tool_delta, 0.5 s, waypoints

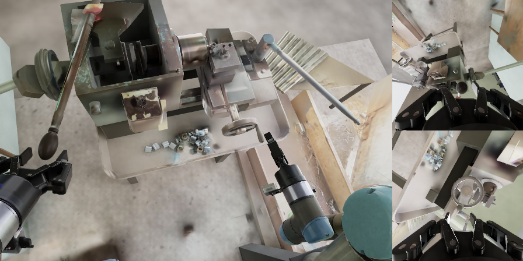R 349 818 257, -25 28 93, -53 -84 11, 58. L -223 566 127, 5 71 70, -100 0 8, 63. Camera 1795, 12 94 32, 99 -13 0

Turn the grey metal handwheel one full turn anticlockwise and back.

R512499509500500500499 L496501505500500500499
